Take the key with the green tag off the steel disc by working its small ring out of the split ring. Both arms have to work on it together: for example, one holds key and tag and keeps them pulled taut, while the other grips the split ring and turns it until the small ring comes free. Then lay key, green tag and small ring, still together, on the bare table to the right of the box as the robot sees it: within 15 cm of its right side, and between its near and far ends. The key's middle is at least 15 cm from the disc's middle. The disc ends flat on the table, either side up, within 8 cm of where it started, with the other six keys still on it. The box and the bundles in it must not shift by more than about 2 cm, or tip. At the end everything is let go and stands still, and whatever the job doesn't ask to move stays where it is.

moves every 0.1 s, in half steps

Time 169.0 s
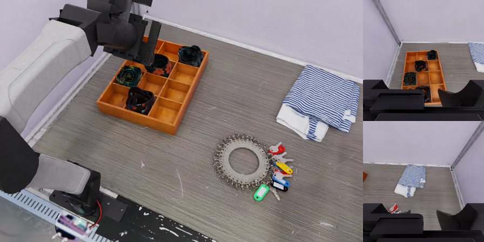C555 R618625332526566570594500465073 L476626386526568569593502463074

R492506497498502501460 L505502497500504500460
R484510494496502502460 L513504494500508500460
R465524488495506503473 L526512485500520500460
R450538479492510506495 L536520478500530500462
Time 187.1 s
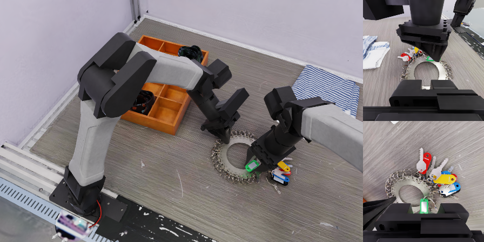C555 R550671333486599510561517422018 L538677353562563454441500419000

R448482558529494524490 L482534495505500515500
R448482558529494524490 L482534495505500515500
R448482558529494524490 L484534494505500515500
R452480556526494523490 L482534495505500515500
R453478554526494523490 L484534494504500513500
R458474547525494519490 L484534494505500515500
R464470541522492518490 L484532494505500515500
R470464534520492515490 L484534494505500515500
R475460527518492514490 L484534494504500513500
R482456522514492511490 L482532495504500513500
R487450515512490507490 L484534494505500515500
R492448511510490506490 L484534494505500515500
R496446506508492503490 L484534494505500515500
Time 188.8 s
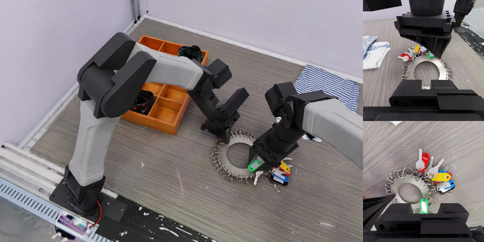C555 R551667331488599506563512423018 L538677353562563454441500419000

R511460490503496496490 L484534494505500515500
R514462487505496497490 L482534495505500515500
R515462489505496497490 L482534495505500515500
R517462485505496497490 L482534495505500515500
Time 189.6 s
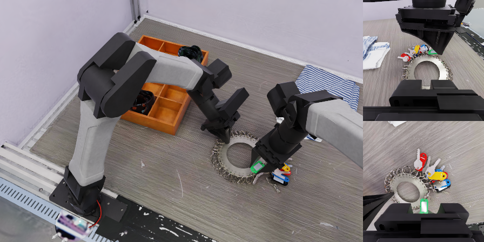C555 R552666329489599506565512425018 L538677353562563454441500420000

R514474487 L482534495505500515500
R514474487 L482534495505500515500
R515476489 L482536495505500515500
R515476489 L482534495505500515500
R515476489 L482534495505500515500
R515476489 L482536495505500515500
R515476489 L482534495505500515500
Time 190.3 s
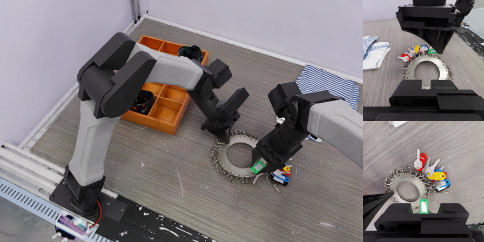C555 R552665329489599507565512425018 L538677353563563454441500420000

R511478490 L482534495505500515500
R506484490 L482536495505500515500
R505492491 L480536494504500518500
R505498491 L480538496504500518500
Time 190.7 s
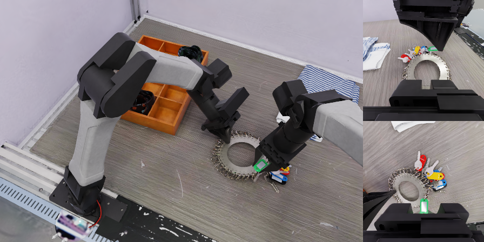C555 R553662329489599510565515426018 L539676353563563454440501420000

R505500491 L480538496504498518500
R505500491 L480538496504498518500
R505500491 L480538496504500518500
R505500491 L480538496504500518500
R505500491 L480538494504498518500
R503500492 L480538496504498518500
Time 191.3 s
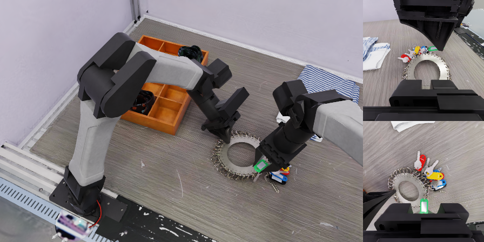C555 R553662328489599509565514426018 L539676353563563454440501420000

R504500494 L480538496504498518500
R503500496 L480538496504500518500
L480538496504500518500
L480538494504498518500
L480538496504498518500
R501502497500502496490 L480532496505498520500
R502502499504502494490 L481526498507498523500
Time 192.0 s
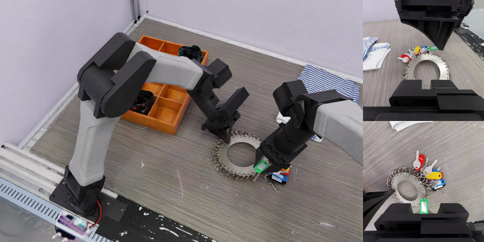C555 R554662328489599508565513426018 L539676353563563454440501420000

R500506500512504488490 L482510500510496531500
R499508503520506482490 L483496501513492536500
R496510506530510475490 L481484502514488544500
R495512513537512471490 L479472503513486547500
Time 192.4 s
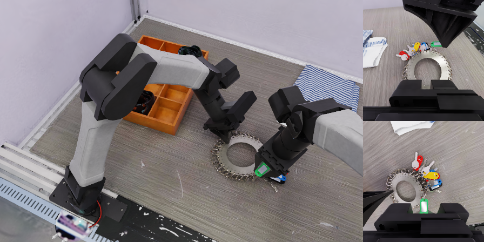C555 R554663326496599515566514426018 L538676353555572458441499419000

R498516519541516469490 L476470500514484549500
R501518526544518466490 L476472496516482548500
R503518530546518467490 L472480489515480550500
R502516532548520466490 L472488482515480550500
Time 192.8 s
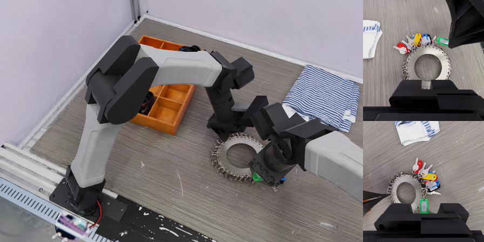C555 R553665324514593534567516428018 L535674353536588470447492415000

R505510533545520470490 L473490484517480550500
R505506533543518473490 L471488485519478549500
R505502533537516480490 L472486487519478549500
R506500531531514485490 L471486485519478549500
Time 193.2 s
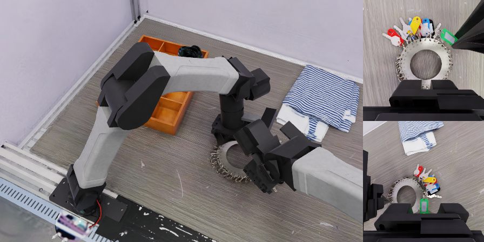C555 R553667324526585545567518428018 L532675351517596479455489412000

R502496528524512491490 L470486483520478550500
R502496523517510494490 L467486482520478550500
R500498518513508496490 L471484485513482536500
R499500516510506497490 L471486485511484532500
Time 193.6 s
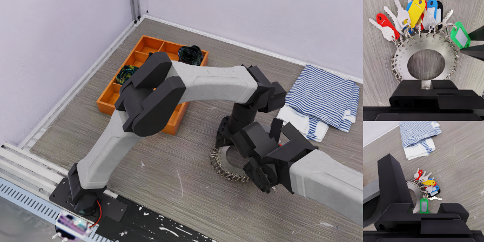C555 R553667326530582550565520427018 L531676350496599490463489408000

R498500514510506497490 L470486483511482532500
R498500514508504498490 L480486485512484530500
R497502512508504498490 L490482483513486527500
R497502512508504498490 L491480482513486527500
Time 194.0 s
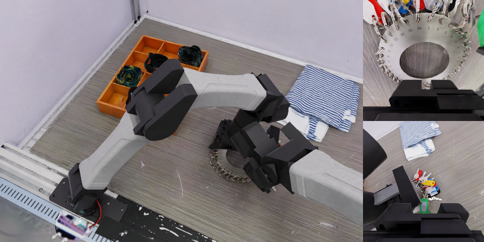C555 R553667326530581550565521427018 L526677348477597495471488405000

R497502512508504498490 L492480484512488521500
R497502512508504498490 L493480486510488517500
R497502512508504498490 L495478489506492508500
R497502512508504498490 L503478492505494502500
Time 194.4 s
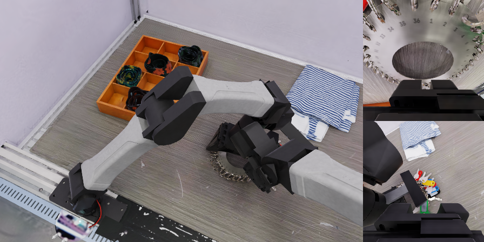C555 R553667327531581551565521427018 L523677347466594498475489404000

R496502511506502499490 L507480492503494496500
R497502508 L512482492502496495500
R498504505 L514482491502496495500
R497504504 L514482491501496493500
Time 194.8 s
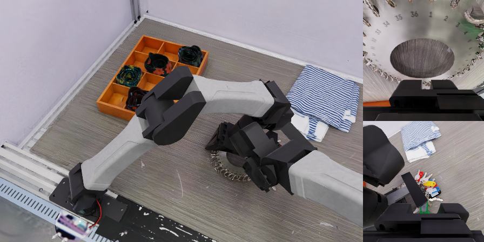C555 R553666327531579552564523427018 L523676347465594499476490403000

R499506503 L514484493501496493500
R499506503 L516484492501498493500
R499506503 L516484492501498493500
R499506503 L516484492501496493500
R498506501 L515484490501496493500
R498506501 L515484490501498493500
R498506501 L514484491499498494500
R498506501 L514484491499498494500
R498506501 L515486490499498494500
R500506500 L516486492501498493500
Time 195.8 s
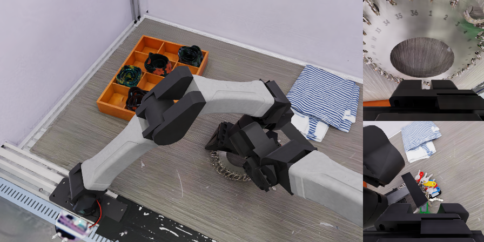C555 R553666328531579553564524427018 L523676347465594499476490403000

R500506500 L516486492501498493500
R500504500 L516486492501498493500
R500504500 L516486492501498493500
R500504500 L516486492501498493500
R500504500 L516486492501498493500
R500504500 L514488491499498494500
L507490492
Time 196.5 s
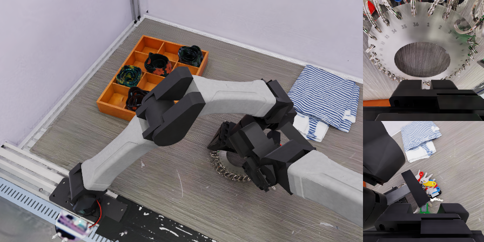C555 R553667328532579552564523427018 L524675347467594500476492403000

L504494494
L502494495
L503494496
L503496496
L503496496
L502496495
L502496495
L507496497498502496500
L511494499497508495500
L517494503497514495500
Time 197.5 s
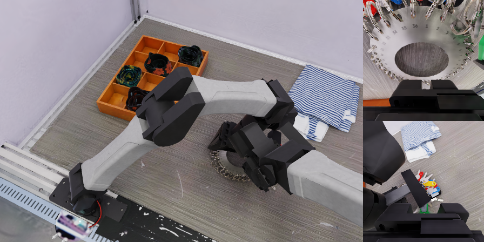C555 R553667328532579552564523427018 L525674347467594500475492403000

L520492506497520493500
L523492507497524493500
L519496507497522495500
L517498507497522495500
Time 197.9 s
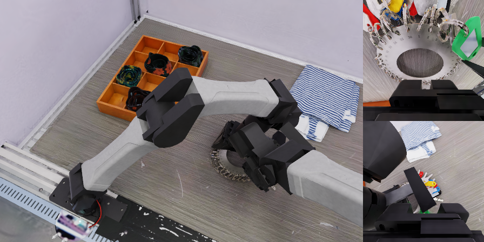C555 R553667328532579552564523427018 L527673347470595502467491406000

L518498509498522496500
L515498508498518496500
L512498507500512496500
L507502505499508498500
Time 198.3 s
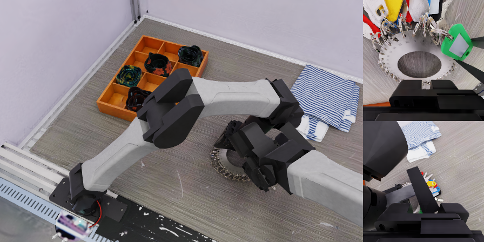C555 R553667328532579552564523427018 L529673348471596503461491408000

L504502505499506498500
L504502505499506498500
L504502505
L504502505
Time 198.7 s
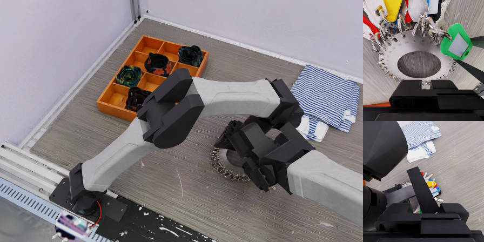C555 R553667328532579552564523427018 L529673348471596503461491408000

L504502505
L504502505
L504502505
L504502503
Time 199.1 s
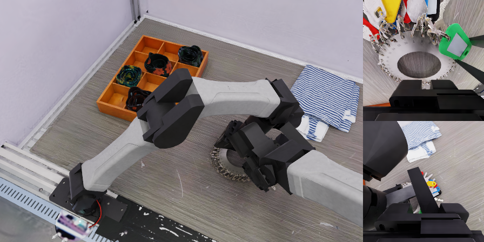C555 R553667328532579552564523427018 L529673348471596503459491409000

L504502503
hold
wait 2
R499502498 L503500501498500496500
R499504498498500501490 L503500501497500493500
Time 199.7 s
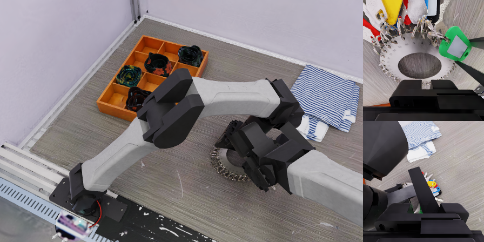C555 R553667328532579552564523427018 L529673348472596503458491409000

R499506498495500504490 L507498501492502484500
R499510498492500506490 L508494498486502476500
R496512495488498508490 L513486496481502465500
R498514496486498509490 L522474500477502451500
